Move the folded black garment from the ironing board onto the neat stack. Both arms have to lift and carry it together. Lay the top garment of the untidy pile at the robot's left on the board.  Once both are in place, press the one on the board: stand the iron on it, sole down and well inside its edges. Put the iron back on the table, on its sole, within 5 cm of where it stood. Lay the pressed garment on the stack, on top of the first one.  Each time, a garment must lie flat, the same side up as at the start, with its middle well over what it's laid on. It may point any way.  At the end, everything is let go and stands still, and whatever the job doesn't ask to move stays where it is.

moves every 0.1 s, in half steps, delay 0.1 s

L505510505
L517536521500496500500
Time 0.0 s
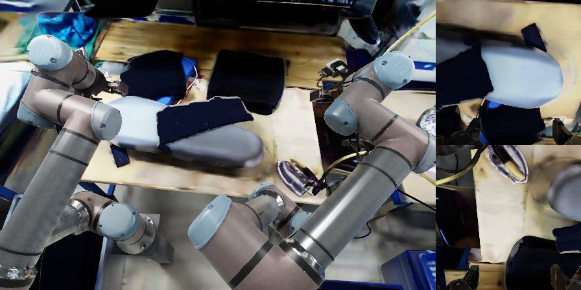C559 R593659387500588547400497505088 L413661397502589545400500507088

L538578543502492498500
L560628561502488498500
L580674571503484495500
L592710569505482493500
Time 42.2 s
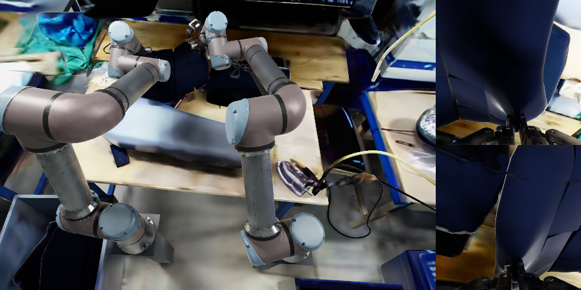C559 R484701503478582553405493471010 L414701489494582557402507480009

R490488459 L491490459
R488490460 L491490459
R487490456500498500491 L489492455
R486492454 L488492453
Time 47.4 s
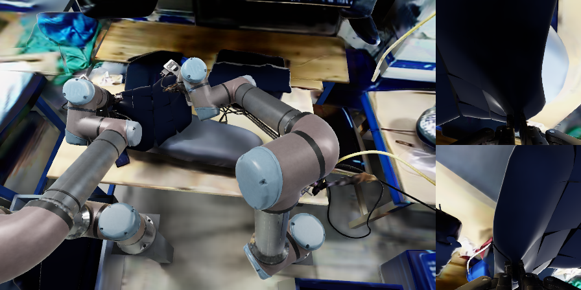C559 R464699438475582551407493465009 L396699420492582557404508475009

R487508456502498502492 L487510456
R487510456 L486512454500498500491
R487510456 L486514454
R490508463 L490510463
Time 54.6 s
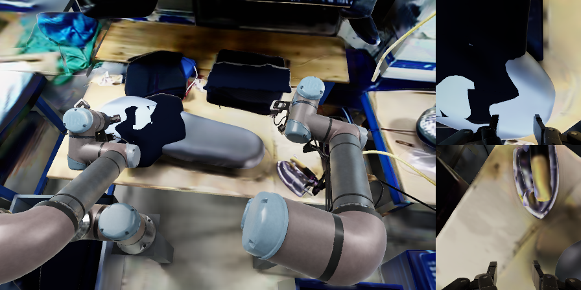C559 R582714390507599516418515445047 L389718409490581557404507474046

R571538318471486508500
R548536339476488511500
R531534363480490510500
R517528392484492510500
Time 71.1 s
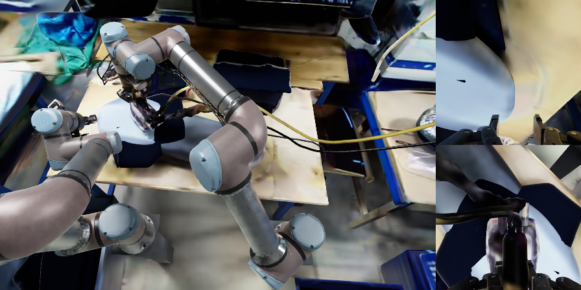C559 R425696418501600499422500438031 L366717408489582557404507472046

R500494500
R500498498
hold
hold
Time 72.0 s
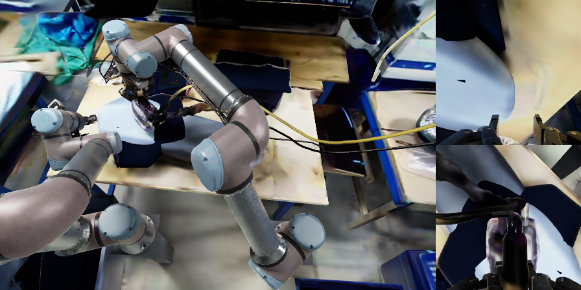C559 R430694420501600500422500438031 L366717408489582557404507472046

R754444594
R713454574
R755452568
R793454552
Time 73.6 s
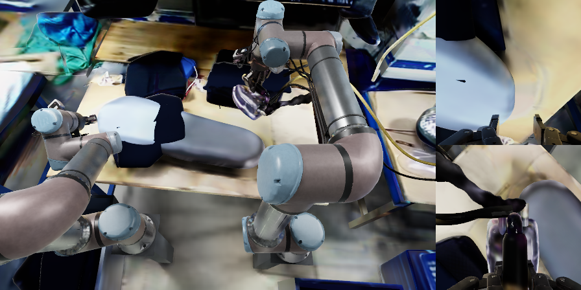C559 R543682423500600500422500438031 L366717408489582557404507472046

R677540369
R679556340
R666572323
R627562355
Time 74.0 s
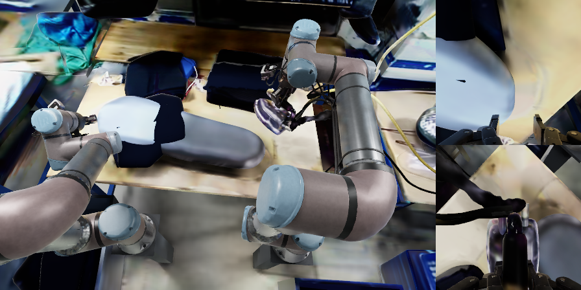C559 R567687406500600500422500438031 L366717408489582557404507472046

R618578339
R602590334
R591604326
R577612329
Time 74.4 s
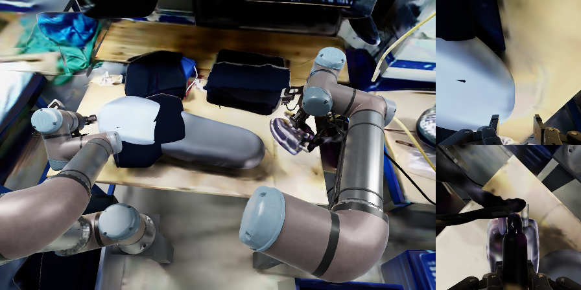C559 R582696386500600500422500438031 L366717408489582557404507472046

R559612343
R542604367
R527590394
R517568425
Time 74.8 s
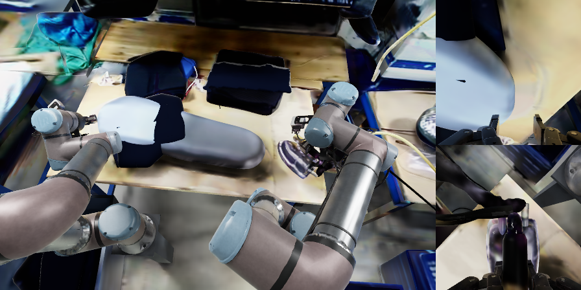C559 R591710365500600500422500438031 L366717408489582557404507472046

R511544453
R506526472
R503514487
R503508493
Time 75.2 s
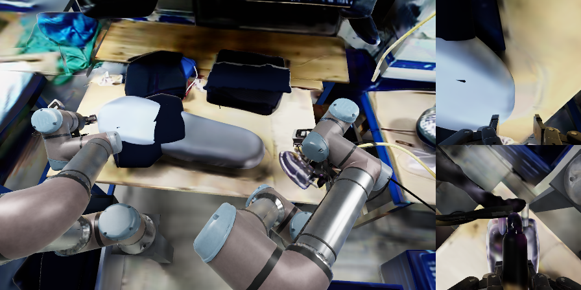C559 R592715360500600500422500438032 L366717408489582557404507472046

R502504498
hold
hold
R500512500 L504502501
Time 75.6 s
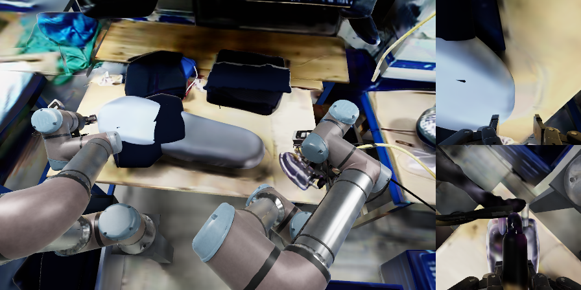C559 R592715360500600500422500438031 L366717408489582557404507472046

R500524500 L508502500
R500536500 L513502501
R500544500 L515504501
R500544500 L515504501
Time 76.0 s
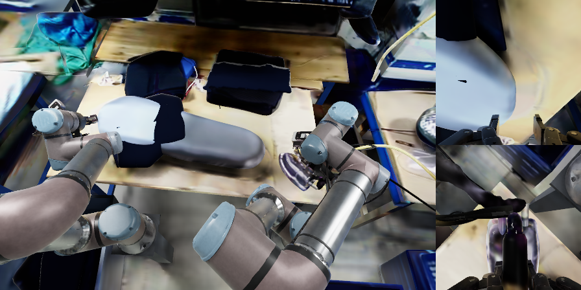C559 R592718359500600500422500438031 L367717408489582557404507472046

R500546500 L516504501
R500548500 L516504501
R500548500 L516504501
R500550500 L516504501
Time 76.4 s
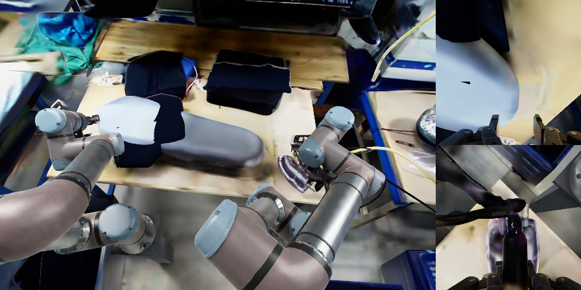C559 R592724359500600500422500438031 L369717408489582557404507472046

R498548500 L516504501
R498542500 L522506499
R498538500 L529506500
R498530500 L535508501
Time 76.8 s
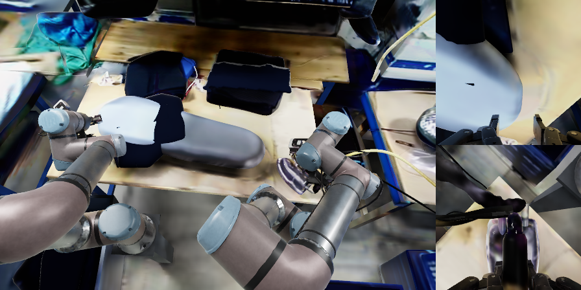C559 R592729359500600500422500438032 L371718408489582557404507472046

R500524500 L539508502
R500518500 L541510502
R500514500 L541510502
R500510500500500500524 L541510502
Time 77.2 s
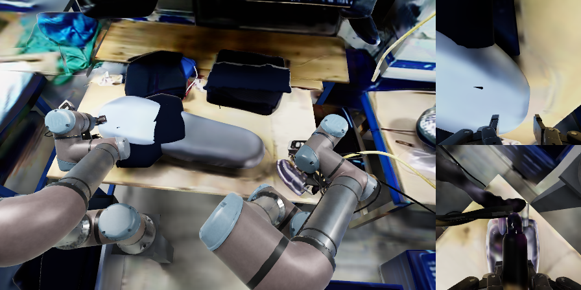C559 R592732359500600500422500438031 L375719409489582557404507472046

R500506500500500500524 L541510502
R498504500500500500524 L541510502
R498502500500500500524 L541510502
R498492500500500502518 L537508502
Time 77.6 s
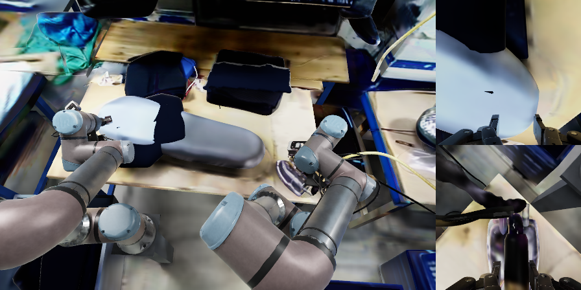C559 R592733360501600500422501438045 L380720409489582557404507472046

R498482498 L533508501
R498474498 L529506502
R498472500 L525506501
R498472500 L518504500
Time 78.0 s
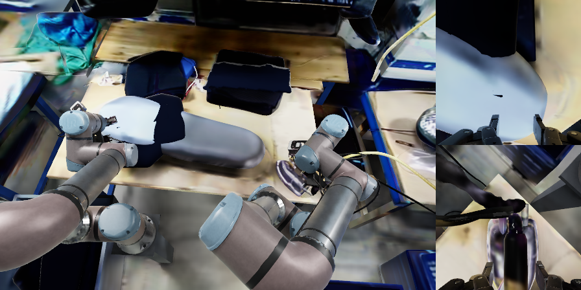C559 R592731359500600500422500438055 L384721409489582557404507472046

R498472500 L514504499
R500472500 L510504500
R500474500 L508504498
R500476500 L508502498
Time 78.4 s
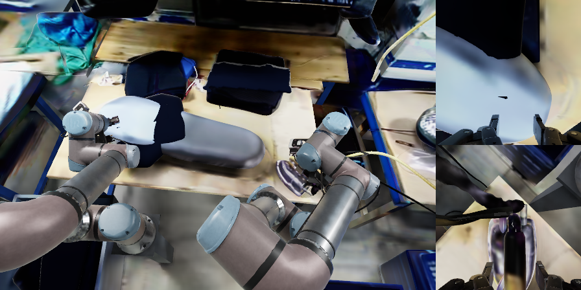C559 R592728359500600500422500438055 L386721409489581557404507472046

R500478500 L506502499
R498480500 L506502499
R498482500 L506502499
R498482500 L504502499
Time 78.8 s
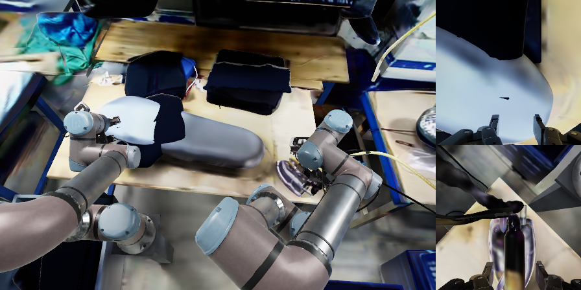C559 R592725359500600500422500438055 L387721409489581557404507472046

R498484500 L504502499
R498486500 L504502499
R498488500 L504502499
R498488500
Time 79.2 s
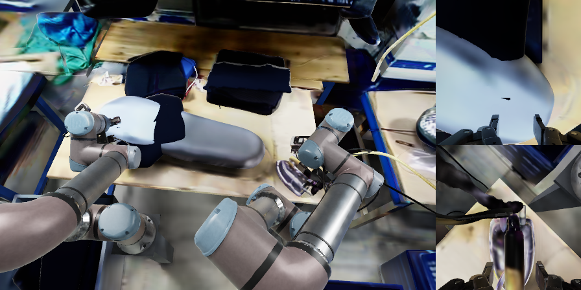C559 R592724359500600500422500438055 L387721409489581557404507472046

R498490500
R498490500 L502502500
R498490500
R498490500
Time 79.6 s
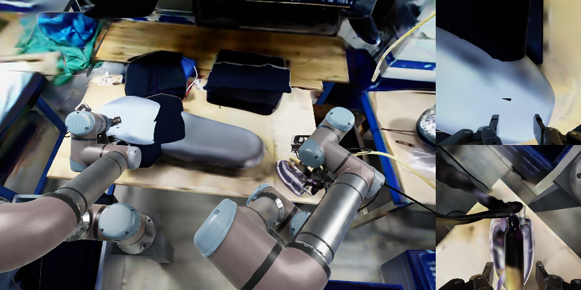C559 R592723359500600500422500438055 L388722409489582557404507472046

R498490500 L502500500
R498490500 L502500502
R498490500
R498490500 L502500502
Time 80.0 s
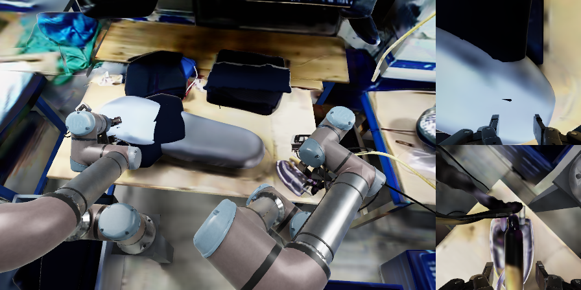C559 R592721359500600500422500438055 L388722409489582557404507472046

R498490500
R498492500
R498494500
R498496500
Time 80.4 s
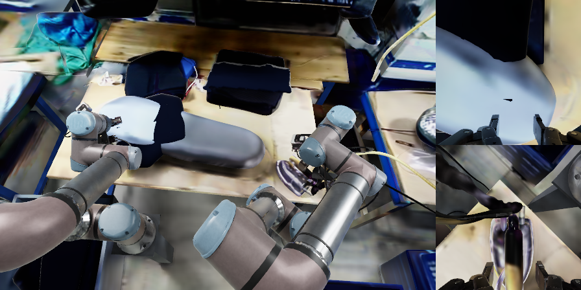C559 R592721359500600500422500438055 L388722409489582557404507472046

hold
hold
hold
R501498504
